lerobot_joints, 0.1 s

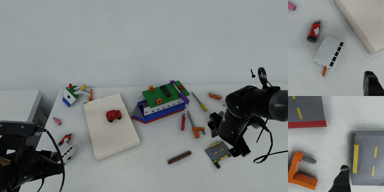R joints 21 106 -62 -8 49 91, 315 -206 57, 4 -8 -100, -92 -40 -1, 68. L joints 3 52 -30 -14 35 19, 228 269 177, 61 -9 -78, -14 -99 1, 15. Camera 37 36 585, 68 1 -73, -1 -100 -3
{"right_j1.pos": 20.5, "right_j2.pos": 106.2, "right_j3.pos": -61.7, "right_j4.pos": -8.4, "right_j5.pos": 49.1, "right_j6.pos": 91.3, "right_grip.pos": 68, "left_j1.pos": 2.8, "left_j2.pos": 51.7, "left_j3.pos": -29.8, "left_j4.pos": -14.4, "left_j5.pos": 35.4, "left_j6.pos": 18.6, "left_grip.pos": 15}

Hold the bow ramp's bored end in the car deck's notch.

{"right_j1.pos": 20.4, "right_j2.pos": 106.3, "right_j3.pos": -61.6, "right_j4.pos": -8.4, "right_j5.pos": 49.3, "right_j6.pos": 90.8, "right_grip.pos": 68, "left_j1.pos": 2.8, "left_j2.pos": 51.7, "left_j3.pos": -29.8, "left_j4.pos": -14.4, "left_j5.pos": 35.4, "left_j6.pos": 18.6, "left_grip.pos": 15}
